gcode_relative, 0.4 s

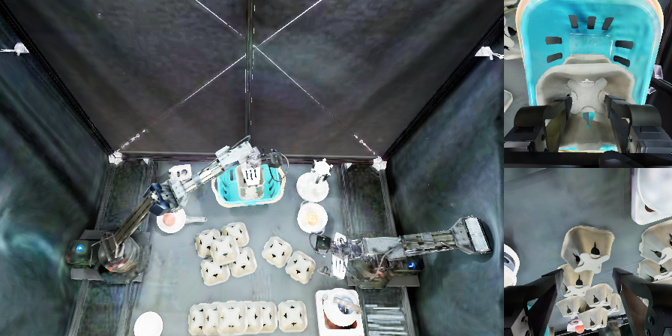R -22 -268 108, -5 48 -88, -96 22 17, 60. L 276 -8 166, 2 -5 -100, 99 17 1, 39. Camera -223 -3 1254, 44 -1 -90, 2 -100 2

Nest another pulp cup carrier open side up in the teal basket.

T1 G91 G1 X0.0 Y0.0 Z0.0 A0.0 B0.0 C0.0 S60.8
T2 G91 G1 X0.4 Y-0.1 Z0.9 A-0.3 B-0.2 C0.0 S60.3
